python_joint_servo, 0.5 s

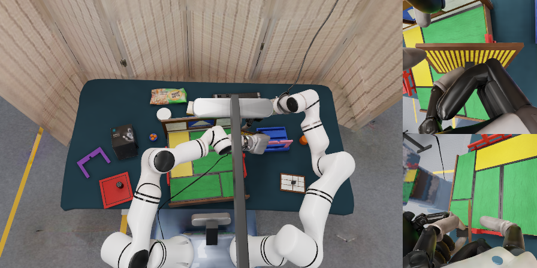R joints 65 -75 83 -51 87 77 -151, 465 -147 274, -55 49 -67, 82 16 -55, 29, tips 14 94 121, 4 122 150, -8 77 94, -25 82 77, -43 75 77. L joints -112 -88 -28 -57 56 -26 68, 416 -169 217, 23 39 -89, -9 -91 -42, 13, tips 17 97 112, 44 110 139, 34 76 79, 51 74 70, 61 80 51. Camera 15 45 1238, 40 -2 -92, -3 -100 1
right.servo_j([1.140, -1.301, 1.443, -0.890, 1.518, 1.350, -2.641])
right.gripper.move(0.029)
right.move_thumb(0.014, 0.094, 0.121)
right.move_index(0.004, 0.122, 0.150)
right.move_middle(-0.008, 0.077, 0.094)
right.move_ring(-0.025, 0.082, 0.077)
right.move_little(-0.043, 0.075, 0.077)
left.servo_j([-1.958, -1.534, -0.493, -0.992, 0.970, -0.452, 1.184])
left.gripper.move(0.013)
left.move_thumb(0.017, 0.097, 0.112)
left.move_index(0.044, 0.110, 0.139)
left.move_middle(0.034, 0.076, 0.079)
left.move_ring(0.051, 0.074, 0.070)
left.move_little(0.061, 0.080, 0.051)

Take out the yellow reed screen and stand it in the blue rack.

right.servo_j([1.104, -1.319, 1.437, -0.972, 1.503, 1.329, -2.598])
right.gripper.move(0.027)
right.move_thumb(0.014, 0.093, 0.122)
right.move_index(0.004, 0.122, 0.151)
left.servo_j([-1.958, -1.535, -0.496, -0.990, 0.969, -0.453, 1.185])
left.gripper.move(0.000)
